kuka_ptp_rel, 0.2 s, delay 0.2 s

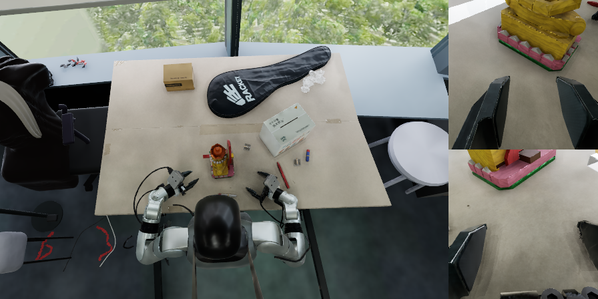R joints 16 -33 -8 -15 24 8 52, 214 -148 18, 59 74 -33, 75 -65 -12, 82. L joints 6 41 8 -32 -30 33 -43, 241 102 58, 53 -77 -36, -79 -60 10, 39. Camera 3 -15 1039, 33 -2 -94, -6 -100 0

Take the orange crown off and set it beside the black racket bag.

L: PTP_REL {A1 -15.26, A2 4.08, A3 -3.91, A4 4.41, A5 -3.25, A6 5.59, A7 -4.48}
L: GRIP(33.8)
